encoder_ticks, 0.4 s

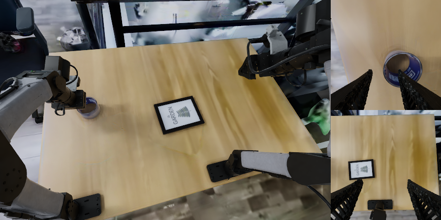R joints -15 76 98 -85 -6 -11, 268 -359 303, 47 -1 -89, -4 -100 -1, 94. L joints -8 102 73 -46 -4 -3, 378 267 68, 26 3 -97, -9 -99 -5, 57. Camera 5 57 678, 41 -21 -89, -24 -96 12
1883,2915,3167,1082,1984,1922,94,1952,3214,2881,1524,2003,2019,57

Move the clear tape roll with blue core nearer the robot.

1883,2915,3167,1082,1984,1922,94,1957,3266,2867,1578,2003,2030,32
